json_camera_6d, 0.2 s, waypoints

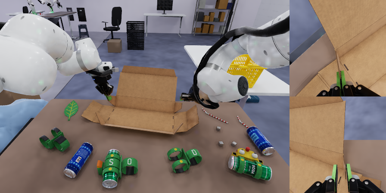R 209 12 863, -36 11 93, 93 11 35, 22. L -209 8 949, 26 82 51, 81 10 -57, 4. Camera 595, 1 -84 -54
{"right": {"position": [0.209, 0.012, 0.863], "rotation": [0.061, -0.988, 0.145, 0.930, 0.109, 0.350], "gripper": 0.022}, "left": {"position": [-0.209, 0.008, 0.949], "rotation": [0.519, -0.567, 0.640, 0.814, 0.100, -0.572], "gripper": 0.004}}

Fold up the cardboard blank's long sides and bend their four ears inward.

{"right": {"position": [0.219, 0.000, 0.844], "rotation": [0.110, -0.975, 0.193, 0.922, 0.173, 0.347], "gripper": 0.022}, "left": {"position": [-0.209, 0.009, 0.948], "rotation": [0.518, -0.566, 0.641, 0.816, 0.102, -0.569], "gripper": 0.000}}
